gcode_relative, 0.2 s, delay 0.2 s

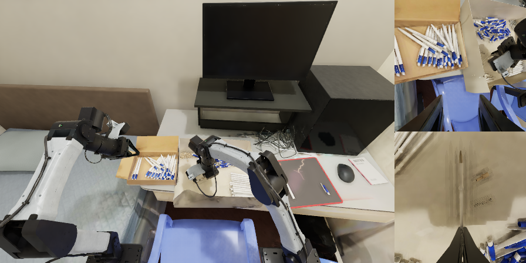R 323 -24 39, 4 3 -100, 87 49 5, 2. L 285 266 269, 34 -45 -82, -15 -89 43, 39. Camera -105 -14 791, 70 4 -72, 3 -100 -3

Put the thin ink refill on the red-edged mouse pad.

T1 G91 G1 X-8.3 Y-48.2 Z26.5 A1.2 B0.1 C-12.4 S0.0
T2 G91 G1 X0.0 Y0.0 Z0.0 A0.0 B0.0 C0.0 S39.7
